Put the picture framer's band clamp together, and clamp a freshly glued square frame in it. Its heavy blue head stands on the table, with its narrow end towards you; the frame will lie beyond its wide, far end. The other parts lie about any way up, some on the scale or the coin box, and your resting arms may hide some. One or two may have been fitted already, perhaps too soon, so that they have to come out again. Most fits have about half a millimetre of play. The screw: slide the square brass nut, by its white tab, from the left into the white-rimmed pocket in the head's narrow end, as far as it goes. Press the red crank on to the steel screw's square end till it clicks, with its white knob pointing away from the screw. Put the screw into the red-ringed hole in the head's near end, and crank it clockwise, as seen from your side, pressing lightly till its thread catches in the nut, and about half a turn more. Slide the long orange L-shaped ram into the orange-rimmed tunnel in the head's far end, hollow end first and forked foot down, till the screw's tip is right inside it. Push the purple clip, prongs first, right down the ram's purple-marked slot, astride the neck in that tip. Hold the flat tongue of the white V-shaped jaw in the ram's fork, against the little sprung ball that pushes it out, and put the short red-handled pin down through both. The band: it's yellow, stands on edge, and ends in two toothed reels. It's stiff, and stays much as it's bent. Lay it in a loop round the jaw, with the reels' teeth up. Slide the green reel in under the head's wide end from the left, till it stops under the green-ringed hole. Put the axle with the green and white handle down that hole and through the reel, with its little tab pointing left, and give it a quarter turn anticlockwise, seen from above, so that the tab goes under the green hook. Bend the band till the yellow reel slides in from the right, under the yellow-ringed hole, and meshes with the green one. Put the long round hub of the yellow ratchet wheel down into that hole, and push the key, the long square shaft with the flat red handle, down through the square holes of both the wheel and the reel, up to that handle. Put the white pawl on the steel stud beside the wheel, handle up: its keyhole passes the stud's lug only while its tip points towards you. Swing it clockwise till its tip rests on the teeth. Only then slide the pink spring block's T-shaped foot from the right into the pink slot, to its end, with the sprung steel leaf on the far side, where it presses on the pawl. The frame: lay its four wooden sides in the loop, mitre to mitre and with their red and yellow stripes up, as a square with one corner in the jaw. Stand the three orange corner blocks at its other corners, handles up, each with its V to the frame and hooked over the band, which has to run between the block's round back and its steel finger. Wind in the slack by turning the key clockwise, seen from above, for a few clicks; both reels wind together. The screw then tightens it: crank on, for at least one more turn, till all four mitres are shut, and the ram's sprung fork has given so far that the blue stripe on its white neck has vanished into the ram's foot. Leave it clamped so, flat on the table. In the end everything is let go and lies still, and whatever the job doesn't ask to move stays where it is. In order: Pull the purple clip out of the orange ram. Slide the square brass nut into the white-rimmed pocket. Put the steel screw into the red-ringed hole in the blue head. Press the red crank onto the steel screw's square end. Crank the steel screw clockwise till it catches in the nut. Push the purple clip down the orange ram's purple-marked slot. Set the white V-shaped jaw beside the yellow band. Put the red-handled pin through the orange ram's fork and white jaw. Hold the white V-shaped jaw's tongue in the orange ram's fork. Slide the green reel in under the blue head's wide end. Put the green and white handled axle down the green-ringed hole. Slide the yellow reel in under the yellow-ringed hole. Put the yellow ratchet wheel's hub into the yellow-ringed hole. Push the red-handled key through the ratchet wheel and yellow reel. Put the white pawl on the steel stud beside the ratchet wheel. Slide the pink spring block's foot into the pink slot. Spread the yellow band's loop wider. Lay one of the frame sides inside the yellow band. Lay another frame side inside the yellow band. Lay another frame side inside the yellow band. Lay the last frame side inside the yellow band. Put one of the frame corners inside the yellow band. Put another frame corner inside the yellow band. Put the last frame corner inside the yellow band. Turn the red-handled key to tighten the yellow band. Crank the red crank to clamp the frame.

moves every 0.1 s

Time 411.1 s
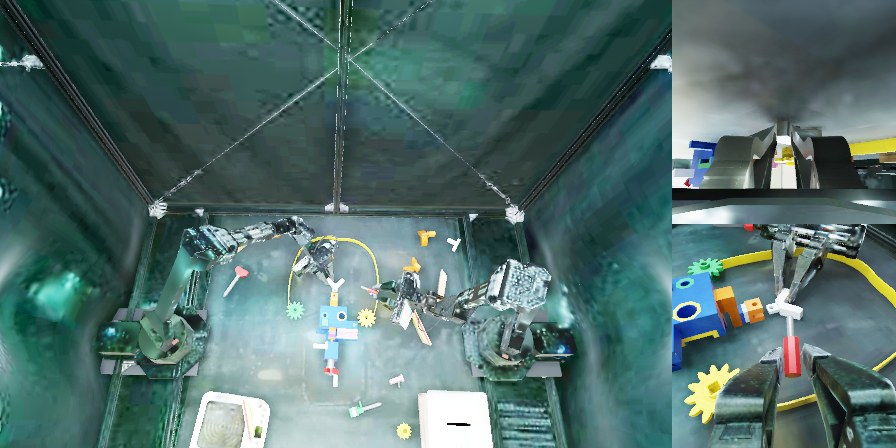C564 R534792341413534534537500593011 L504806351550561438578500563010

hold
hold
hold
hold
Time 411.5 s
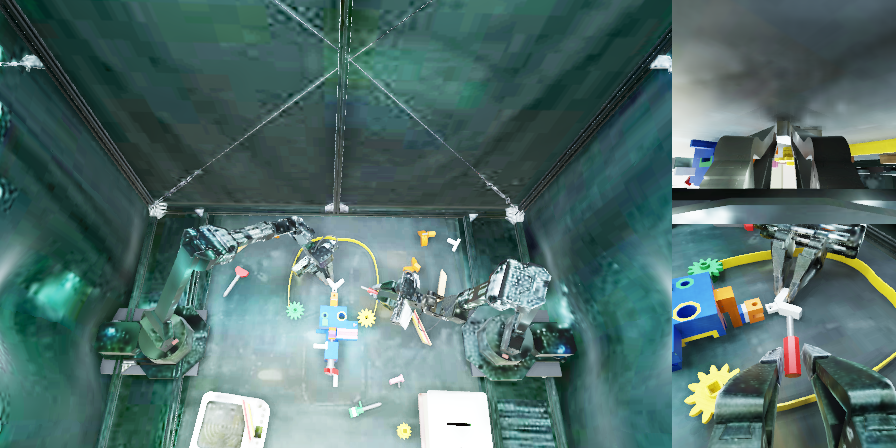C564 R534792341413534534537500593011 L503806350549561437578501563010

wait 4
L500500498
L500499496
L500499496
L500500496
L500499496
L500500496
L500500495
L500500496
L500499496
L499500496
L499500496
L500499496
L500499496
L499500496
L499500496
L500499496
L500499496
L500499497
L500499497
L500499496
L500499495
L500499494
L499499494
L500499493
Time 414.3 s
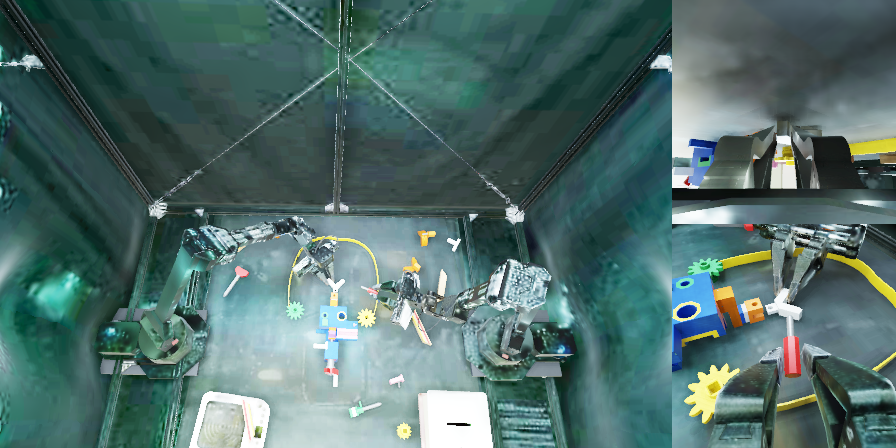C564 R534792341413534534537500593011 L504806350549561438578501563010

L499498493
L499498492
L500498492
L500499492
